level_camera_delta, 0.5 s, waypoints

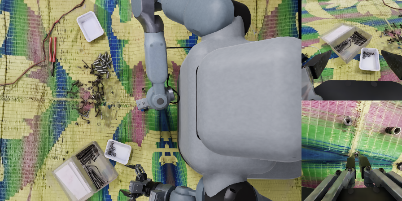R 30 1317 67, 0 100 0, -29 0 96, 9. L -118 1135 -262, -79 59 14, 18 1 98, 101. Camera 1358, 0 100 6, 100 0 0

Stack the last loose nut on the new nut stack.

R507509508500500500491 L500500500
